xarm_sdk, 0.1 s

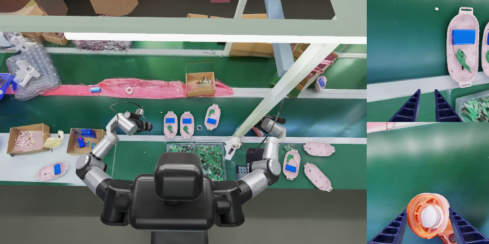R 505 -505 62, 56 11 -82, -1 -99 -14, 63. L 420 179 107, 26 -30 -92, -2 -95 31, 24. Camera 5 -35 1334, 36 0 -93, 1 -100 1
right.set_servo_cartesian([504.8, -504.6, 61.6, -170.1, -33.3, -6.0])
right.set_gripper_position(517)
left.set_servo_cartesian([420.5, 179.2, 106.8, 161.5, -14.9, 3.7])
left.set_gripper_position(194)

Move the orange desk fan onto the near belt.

right.set_gripper_position(648)
left.set_servo_cartesian([420.5, 179.0, 107.0, 161.5, -14.9, 3.7])
left.set_gripper_position(200)
